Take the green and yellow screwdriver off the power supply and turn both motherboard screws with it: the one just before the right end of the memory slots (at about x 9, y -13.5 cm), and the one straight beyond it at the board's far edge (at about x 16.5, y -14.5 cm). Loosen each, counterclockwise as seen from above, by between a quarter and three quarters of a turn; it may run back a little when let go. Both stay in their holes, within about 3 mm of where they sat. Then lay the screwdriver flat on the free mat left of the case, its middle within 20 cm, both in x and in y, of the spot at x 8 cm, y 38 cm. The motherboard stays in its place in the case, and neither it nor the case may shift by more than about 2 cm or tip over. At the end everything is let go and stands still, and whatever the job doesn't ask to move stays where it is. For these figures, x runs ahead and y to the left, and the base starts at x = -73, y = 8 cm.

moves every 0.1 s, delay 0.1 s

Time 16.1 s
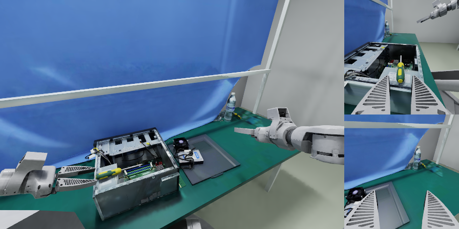C527 R593591387498547588600503501119e595593250 L426616341577546545551499414058e380541226 E500527

L511503507e497491512
L509506503
L506505503
L504501503
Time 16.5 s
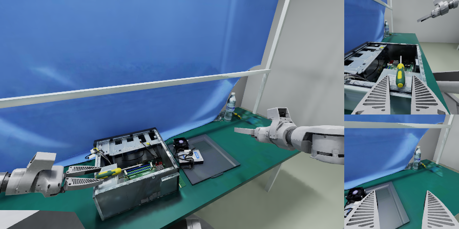C527 R593591387498547588600503501119e595593250 L430618343577546545551499414058e379540230 E500527

L504500503
L505501503
L506501504
L507501504
